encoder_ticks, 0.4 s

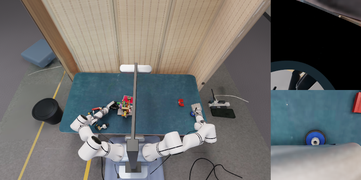R joints 15 -73 25 -56 -81 27 -23, 390 -596 58, 0 1 -100, 100 1 0, 29, tips -25 95 122, -43 118 146, -35 73 84, -48 74 69, -61 80 56. L joints -48 -97 2 -49 93 46 -93, 440 121 86, 2 -97 26, 94 -7 -33, 0, tips 21 96 103, 51 106 132, 44 73 82, 57 75 69, 70 80 55. Camera -156 -2 1303, 54 -1 -84, -1 -100 1
2223,1214,2329,1407,1126,2360,1781,29,-25,95,122,-43,118,146,-35,73,84,-48,74,69,-61,80,56,1501,943,2076,1489,3107,2572,989,0,21,96,103,51,106,132,44,73,82,57,75,69,70,80,55

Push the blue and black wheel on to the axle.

2229,1205,2325,1435,1117,2355,1804,35,-25,95,122,-43,118,146,-35,73,84,-48,74,69,-61,80,56,1501,943,2076,1489,3107,2572,989,0,21,96,103,51,105,132,44,73,82,57,75,69,70,80,55
